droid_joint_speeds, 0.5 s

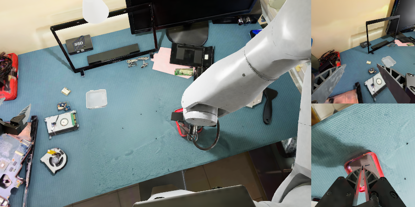R joints 22 -80 -68 -119 16 12 22, 252 -114 25, 0 0 -100, 31 95 0, 3. L joints 138 -43 -134 -112 -39 27 -37, 360 401 177, 76 -30 -57, -38 -92 -3, 78. Camera 110 29 824, 29 -4 -96, -15 -99 0

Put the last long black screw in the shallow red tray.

[-0.02, 0.02, -0.05, 0.02, -0.04, -0.01, -0.03, 1.00, 0.00, 0.00, 0.00, 0.00, 0.00, 0.00, 0.00, 0.00]
